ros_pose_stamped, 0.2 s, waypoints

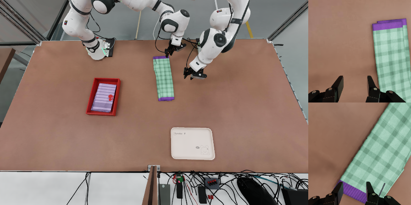R 82 138 88, 5 -19 -98, 63 -76 18, 46. L 347 266 153, 0 -19 -98, -9 -98 19, 46. Camera 825 23 939, -33 -1 -94, 0 100 -2
right_pose: {position: {x: 0.0817, y: 0.1379, z: 0.0877}, orientation: {x: 0.938, y: 0.333, z: -0.006, w: 0.101}}
right_gripper: {position: 0.0458}
left_pose: {position: {x: 0.3473, y: 0.2665, z: 0.1530}, orientation: {x: 0.994, y: -0.044, z: 0.005, w: 0.097}}
left_gripper: {position: 0.0462}

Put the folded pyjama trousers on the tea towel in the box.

right_pose: {position: {x: 0.0664, y: 0.1231, z: 0.0888}, orientation: {x: 0.894, y: 0.443, z: 0.002, w: 0.073}}
right_gripper: {position: 0.0459}
left_pose: {position: {x: 0.3452, y: 0.2992, z: 0.1771}, orientation: {x: 0.996, y: -0.053, z: 0.002, w: 0.072}}
left_gripper: {position: 0.0464}
